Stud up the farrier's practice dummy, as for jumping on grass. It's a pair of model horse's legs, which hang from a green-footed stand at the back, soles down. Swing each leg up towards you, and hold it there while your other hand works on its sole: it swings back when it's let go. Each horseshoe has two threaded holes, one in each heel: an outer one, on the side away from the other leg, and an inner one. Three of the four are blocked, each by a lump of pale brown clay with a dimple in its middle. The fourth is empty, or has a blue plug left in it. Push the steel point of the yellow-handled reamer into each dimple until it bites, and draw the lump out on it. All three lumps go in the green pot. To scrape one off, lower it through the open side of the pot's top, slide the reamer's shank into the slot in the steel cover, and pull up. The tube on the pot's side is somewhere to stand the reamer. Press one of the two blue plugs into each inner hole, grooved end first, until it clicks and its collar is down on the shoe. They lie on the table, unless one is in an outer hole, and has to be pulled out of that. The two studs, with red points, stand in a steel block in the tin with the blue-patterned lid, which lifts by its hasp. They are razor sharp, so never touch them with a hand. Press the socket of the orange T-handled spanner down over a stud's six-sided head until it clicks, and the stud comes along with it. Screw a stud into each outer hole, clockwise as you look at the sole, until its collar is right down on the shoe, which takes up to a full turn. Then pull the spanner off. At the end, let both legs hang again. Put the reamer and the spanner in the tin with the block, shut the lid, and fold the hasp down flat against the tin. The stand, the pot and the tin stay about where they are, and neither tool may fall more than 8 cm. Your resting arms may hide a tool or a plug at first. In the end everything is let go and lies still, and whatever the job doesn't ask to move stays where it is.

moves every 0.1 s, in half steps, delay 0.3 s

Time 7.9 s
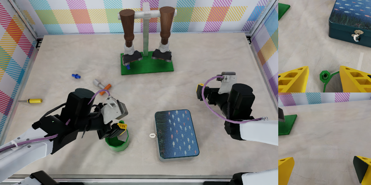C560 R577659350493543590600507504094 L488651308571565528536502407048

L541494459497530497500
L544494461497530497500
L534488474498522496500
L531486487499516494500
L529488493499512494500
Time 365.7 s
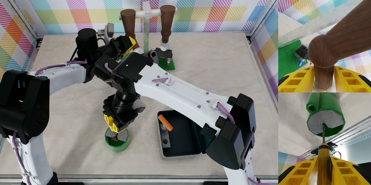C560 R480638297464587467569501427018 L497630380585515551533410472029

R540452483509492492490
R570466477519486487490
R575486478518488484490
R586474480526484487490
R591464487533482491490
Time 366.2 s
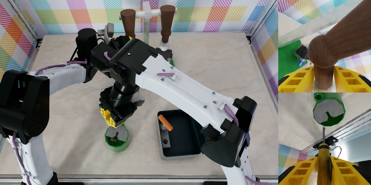C560 R481629297464588469570503428018 L497630380585515551533410472029

R594466486535480492490
R597468489536478491490
R602474493537478489490
R599480496536478488490
R604484500535478485490
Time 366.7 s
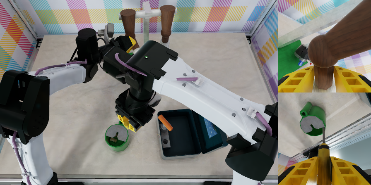C560 R495626294474594477577506436018 L497630380585515551533410472029

R606486504535478485490
R601490505534480484490
R604498505535478482490
R607506505535474482490
R595510508532476483490
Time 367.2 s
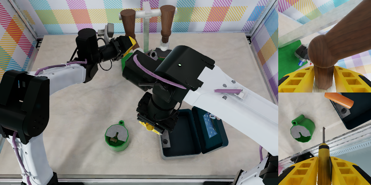C560 R511623292483598491586510449018 L497630380585515551533410472029

R584522512531476484490
R575536515534474484490
R570544516531474484490
R558552521530476488490
R542556524529480493490
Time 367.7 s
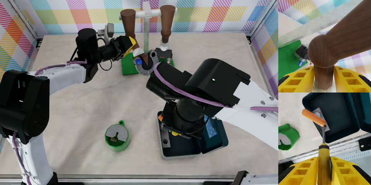C560 R529626290495600502593505464018 L497630380585515551533410472029

R534558525527482496490
R521540525524488499490
R509532530523492503490
R504528529522496505490
R506528528519498505490
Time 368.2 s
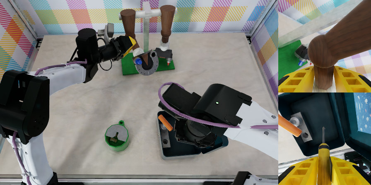C560 R539639289505600508598497479018 L497630380585515551533410472029

R505524525516500505490
R503518525516502505490
R504516521516502505490
R505516519515502504490
R506516521515502504490
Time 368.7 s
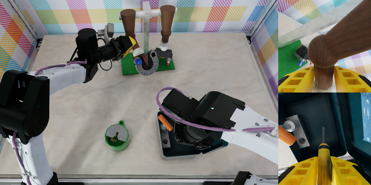C560 R540645290505599511598497482018 L497630380585515551533410472029

R506516521515502504490
R505512519515502504490
R505506517513502503490
R505502517513502503490
R506500515513502503490
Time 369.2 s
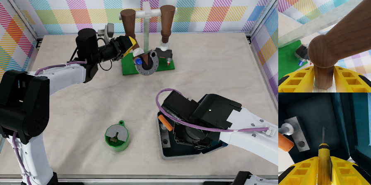C560 R540649291504599511598498482018 L497630380585515551533410472029

R506500515513502503490
R507500514513502503490
R509500515513502503490
R509500515513502500490
R510500513512502502490
R508500512512502502490
R508500512512502502490
R508500512512502502490
R508500512512502502490
R508500512512502502490
R508500512512502502490
R508500512512502502490
R505500512512502502490
R504498511509502502490
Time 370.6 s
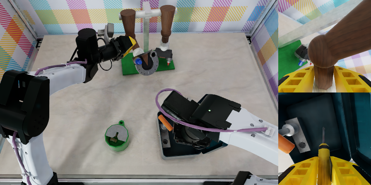C560 R540649292503599512598499482018 L497630380585515551533410472029

R501498508507500501490
R501500506
hold
hold
hold
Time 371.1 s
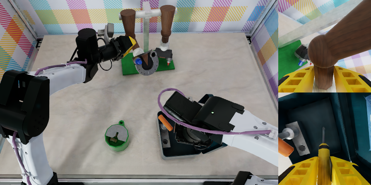C560 R541649293503599516598500481018 L497630380585515551533410472029

R502514501502500501509
R500528503
R500538503
R496540507
R494536508
R492534509
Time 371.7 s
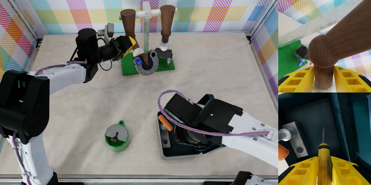C560 R541652293504599517598500481018 L497630380585515551533410472029

R492534506
R492536504
R491536495
R487536487
R485538480
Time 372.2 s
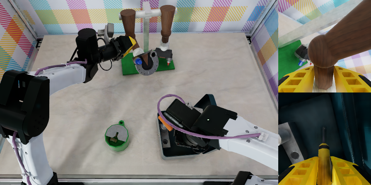C560 R542658293502598518598501481018 L497630380585515551533410472029

R485540477
R486536479
R488536480493504499500
R488534483493504499500
R490536481494504498500
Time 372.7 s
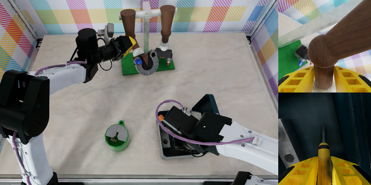C560 R541663291503598520598500482019 L497630380585515551533410472029

R492530481494502498500
R492528481493502499500
R494532482493502499500
R494534479491502498500
R494536479491502498500
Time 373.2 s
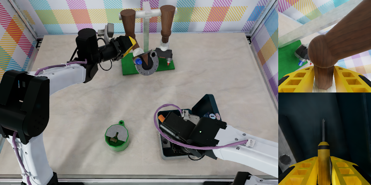C560 R540666290503598520598501481018 L497630380585515551533410472029

R494530479491502498500
R496528479491500498500
R499526476490500497500
R500524474487500497500
R500524474485500496500
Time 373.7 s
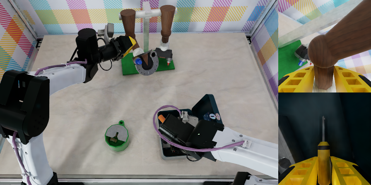C560 R539668291502597523598503481018 L497630380585515551533410472029

R502524473485500496500
R502522473485500496500
R502522473485500496500
R502522473485500496500
R502522473485500496500
R502522473485500496500
R503520474488500496500
R502520473487500497514
R502520473487500497512
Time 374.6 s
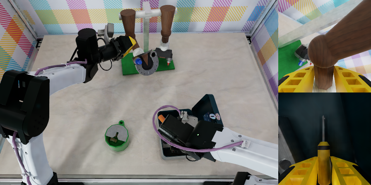C560 R539669291502597524598503481018 L497630380585515551533410472029

R506520474487500494507
R509518474487500494500
R509518474487500494500
R509516474487500494500
R509516474487500494500
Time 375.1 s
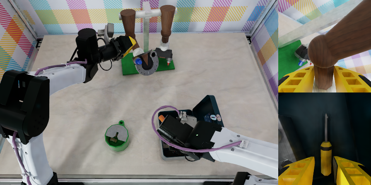C560 R538669291501597524598504481030 L497630380585515551533410472029

R509516474487500494500
R509516474487500494500
R509516474487500494500
R509514476488500496500
R509512479489502494500
R511510480491502495500
R511510480491502495500
R511510480491500495500
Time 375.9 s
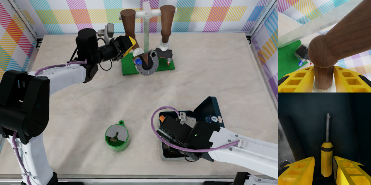C560 R538670290501598522598503481030 L497630380585515551533410472029

R510510482491500495500
R511510480491500495500
R511510480491500495500
R510510482491502495500
R511510480491500495500
R511510480491500495500
R507502485491500495500
R504492488491500495500
R501484493491500495500
R498476496491500495500
R495450496493500496500
R494426498
R491406498
R494396495
R495388496506500505512
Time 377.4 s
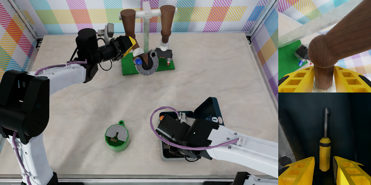C560 R538668288504599516598499481030 L497630380585515551533410472029

R496384499508500506512
R480380525513498516506
R465376549518494525500
R458392567523494529500
R461408576523492529500
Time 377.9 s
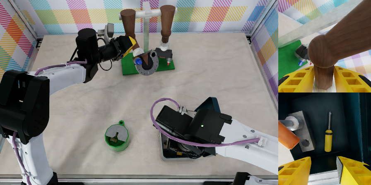C560 R535651288502599517598502482041 L497630380585515551533410472029

R461424579523492526500
R453430589524492525500
R446434598525492526500
R442436605527492527500
R453444583525494523500
